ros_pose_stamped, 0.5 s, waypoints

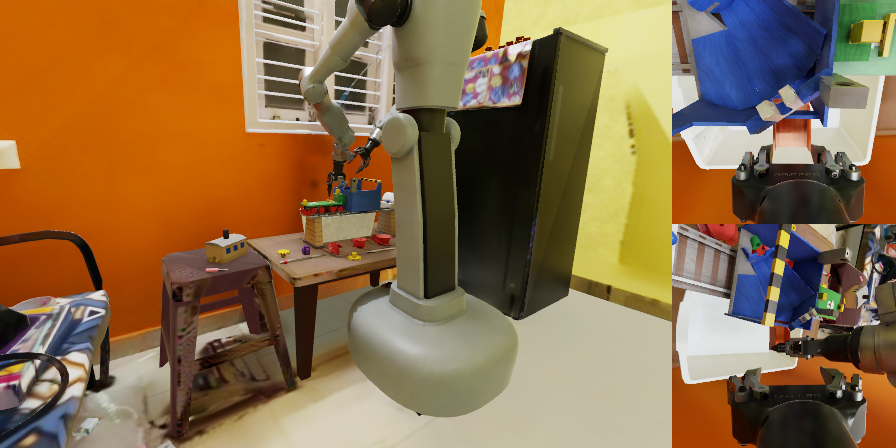R 521 -77 332, 2 69 -72, -17 71 68, 79. L 527 36 201, 24 2 -97, 3 100 3, 50. Camera -814 885 450, 81 -53 -25, -54 -84 1
right_pose: {position: {x: 0.5210, y: -0.0773, z: 0.3324}, orientation: {x: -0.075, y: 0.925, z: 0.371, w: 0.041}}
right_gripper: {position: 0.0785}
left_pose: {position: {x: 0.5268, y: 0.0355, z: 0.2015}, orientation: {x: 0.016, y: 0.992, z: 0.011, w: 0.123}}
left_gripper: {position: 0.0501}

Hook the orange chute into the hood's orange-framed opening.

right_pose: {position: {x: 0.5208, y: -0.0774, z: 0.3323}, orientation: {x: -0.076, y: 0.925, z: 0.370, w: 0.040}}
right_gripper: {position: 0.0793}
left_pose: {position: {x: 0.5252, y: 0.0360, z: 0.1997}, orientation: {x: 0.020, y: 0.992, z: 0.011, w: 0.122}}
left_gripper: {position: 0.0480}
